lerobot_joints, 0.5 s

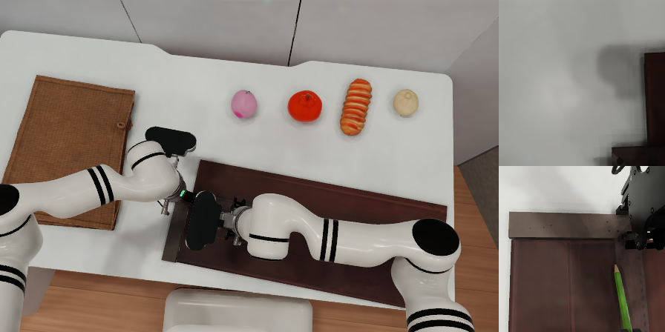R joints 67 108 34 88 -130 70 6, 280 36 75, 15 20 -97, 98 -12 13, 6. L joints -53 -96 -36 -70 -65 68 129, 316 160 22, 0 1 -100, -9 -100 -1, 32. Camera 177 -14 971, 24 3 -97, 11 -99 0
{"right_j1.pos": 66.6, "right_j2.pos": 108.0, "right_j3.pos": 34.0, "right_j4.pos": 87.7, "right_j5.pos": -129.8, "right_j6.pos": 69.9, "right_j7.pos": 5.7, "right_grip.pos": 10, "left_j1.pos": -53.2, "left_j2.pos": -95.8, "left_j3.pos": -36.0, "left_j4.pos": -70.1, "left_j5.pos": -64.7, "left_j6.pos": 68.2, "left_j7.pos": 129.1, "left_grip.pos": 52}

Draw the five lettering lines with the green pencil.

{"right_j1.pos": 66.4, "right_j2.pos": 108.3, "right_j3.pos": 33.8, "right_j4.pos": 87.6, "right_j5.pos": -129.9, "right_j6.pos": 69.6, "right_j7.pos": 5.8, "right_grip.pos": 0, "left_j1.pos": -53.2, "left_j2.pos": -95.8, "left_j3.pos": -36.0, "left_j4.pos": -70.1, "left_j5.pos": -64.7, "left_j6.pos": 68.2, "left_j7.pos": 129.1, "left_grip.pos": 0}
